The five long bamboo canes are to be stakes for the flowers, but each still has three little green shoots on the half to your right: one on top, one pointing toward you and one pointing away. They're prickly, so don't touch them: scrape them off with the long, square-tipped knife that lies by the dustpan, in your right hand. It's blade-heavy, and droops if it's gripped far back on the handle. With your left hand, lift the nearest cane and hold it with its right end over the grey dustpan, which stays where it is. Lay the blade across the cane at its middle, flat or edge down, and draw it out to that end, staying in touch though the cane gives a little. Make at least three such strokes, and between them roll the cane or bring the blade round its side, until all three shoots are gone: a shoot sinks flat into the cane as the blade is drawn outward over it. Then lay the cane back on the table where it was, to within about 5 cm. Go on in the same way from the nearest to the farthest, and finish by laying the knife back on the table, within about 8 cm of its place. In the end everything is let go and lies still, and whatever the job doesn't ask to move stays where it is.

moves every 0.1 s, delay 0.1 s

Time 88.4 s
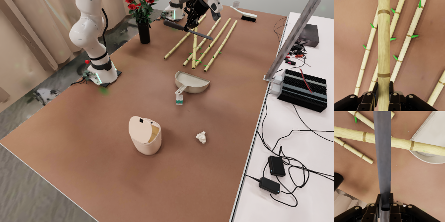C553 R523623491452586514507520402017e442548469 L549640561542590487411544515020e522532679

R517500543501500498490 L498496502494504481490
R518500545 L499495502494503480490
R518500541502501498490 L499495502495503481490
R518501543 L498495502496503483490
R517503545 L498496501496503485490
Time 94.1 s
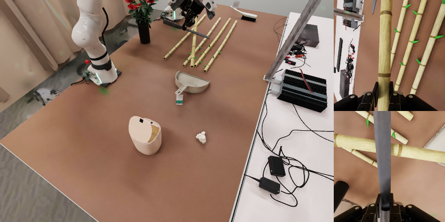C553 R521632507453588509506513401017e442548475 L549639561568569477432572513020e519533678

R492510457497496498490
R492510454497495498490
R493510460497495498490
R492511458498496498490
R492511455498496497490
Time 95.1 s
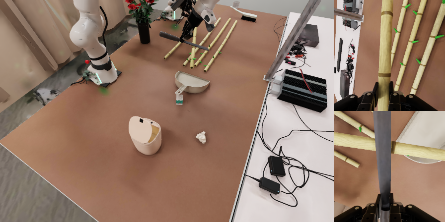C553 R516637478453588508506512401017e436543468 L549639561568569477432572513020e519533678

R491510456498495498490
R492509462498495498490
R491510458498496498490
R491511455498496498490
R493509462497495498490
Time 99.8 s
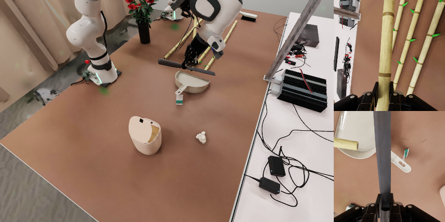C553 R517638421455589506510512401017e440549453 L548641562565573479429568515020e519532679

R498501501 L506495503507508519490
R498501501 L507493504507508520490
L506494505507508520490
L504495506507508520490
L503496505507508520490
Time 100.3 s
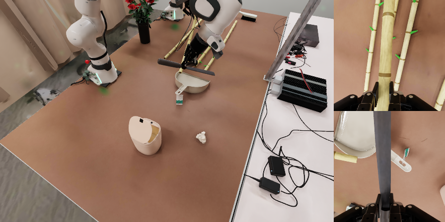C553 R516639422454589506510512401017e440548453 L549641564538591485414541530020e520532682

L503496504507508521490
L506496508507508521490
R502501500 L510497514508508521490
R502501500 L515499525507507517490
R502501500 L518501533506506514490
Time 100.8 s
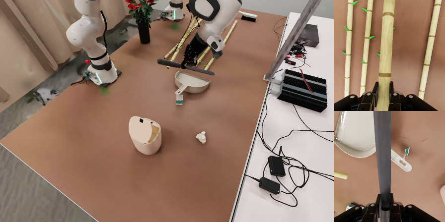C553 R516638422454589506510512401017e440548453 L550642569510599492410512541020e522531684

R502501500 L519501539505504511490
R502501500 L518501544503503508490
L518501548502502505490
L517501551501501503490
L511499540
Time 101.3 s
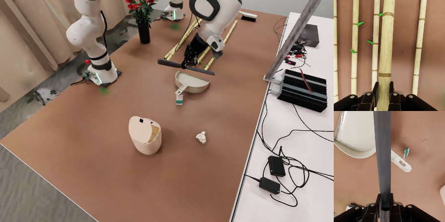C553 R517638421455589506510512401017e440548453 L558645582499600497411500545020e522531688

L511499540
L513499541
L516501546
L513500537
L514500538
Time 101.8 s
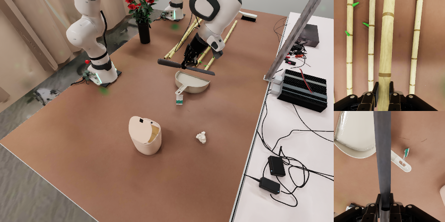C553 R517638421455589506510512401017e440548453 L562646595498600498411499545020e518530695

L514500538
L516501542
L513500533
L514503534497501500490
L514506535497501500490
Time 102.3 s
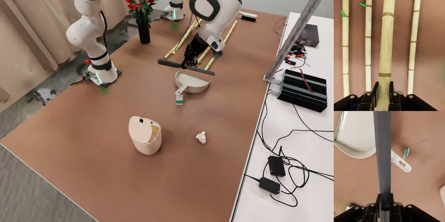C553 R517638421455589506510512401017e440548453 L568648610498600499411498545020e514530703

L516510539
L514521533
L510531526
L506532517
L503537510
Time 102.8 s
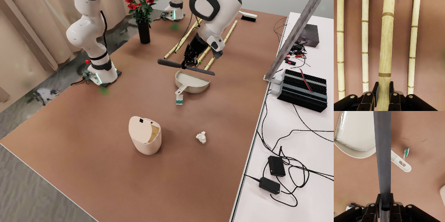C553 R517638421455589506510512401017e440548453 L572655620497600497411499545020e513530706

L504542504
L505535501
L506539501
L507541501
L507546502
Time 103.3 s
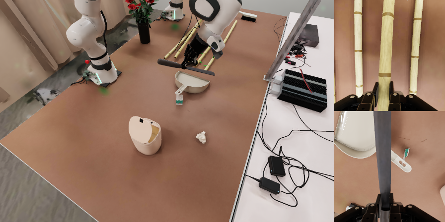C553 R517639421455589506510512401017e440548453 L572669623498600496411500545020e519530699

L507550504
L507552504
L507553505
L506548504
L506543504
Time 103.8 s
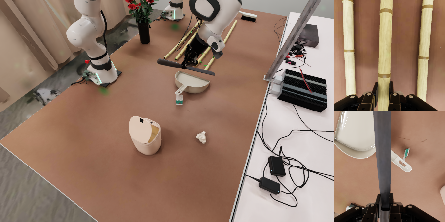C553 R517639422455589506510512401017e440548453 L573686624498600496411500546020e529531687

L505534502
L505527501
L506517499
L506511499
L506506498
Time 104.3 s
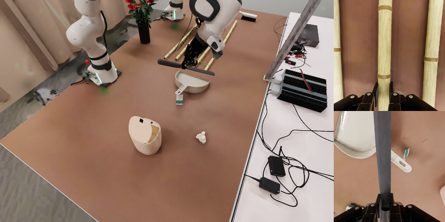C553 R517639422455589506510512401017e440548453 L573695625497600497411499546020e536534679

L506504499
L506503499500500500528
L506503499500500500528
L505503499500500500528
L503503499500500500519
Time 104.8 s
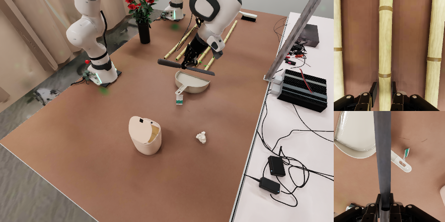C553 R517639422455589506510512401017e440548453 L574695625498600496411500545035e537534678

L500503500500500500507
L499503500
L498501500
hold
L499499499
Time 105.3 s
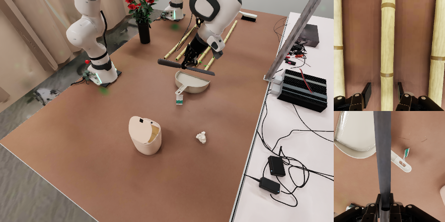C553 R517639422455589506510512401017e440548453 L575696625498600496411499545048e538535677

L499499499
hold
hold
L500485500
L500472500
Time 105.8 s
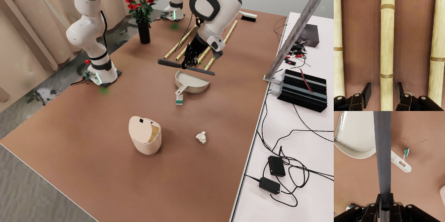C553 R517639422455589506510512401017e440548453 L575696624498600496411500545048e537535678

L508461488
L515453478502500499500
L519461471
L520474472503500498500
L517488478504500498500
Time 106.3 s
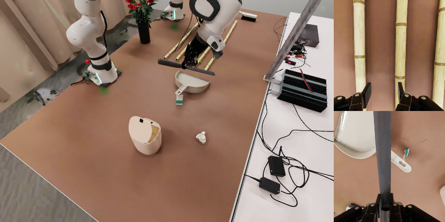C553 R517639422455589506510512401017e440548453 L580684615498600495411501546048e534533681

L514497484505500499500
L512503487505499499500
L509505491504499499500
L508505493504499499500
L507503495504499499500
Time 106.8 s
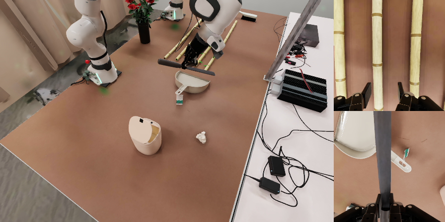C553 R517639422455589506510512401017e440548453 L584683609499600496412501547048e536534679

L508501495504499499500
L508500495504499499500
L508500495504499499500
L508501496504499499500
L506501498504498499500
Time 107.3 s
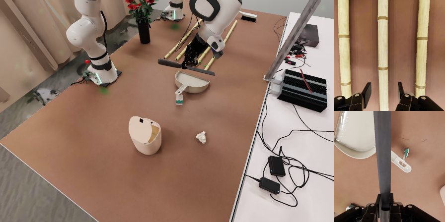C553 R517639422455589506510512401017e440548453 L586683606499600497412501548048e538535676

L504501501504498499500
L503501503504498499500
L503501504504499499500
L503500504503499499500
L503500504503499499500
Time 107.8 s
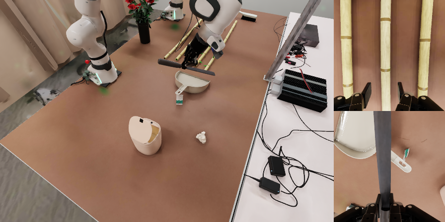C553 R517639422455589506510512401017e440548453 L586683605499600498412500547048e538536676

L503500503
L502500502
L502501502
L502501501
hold
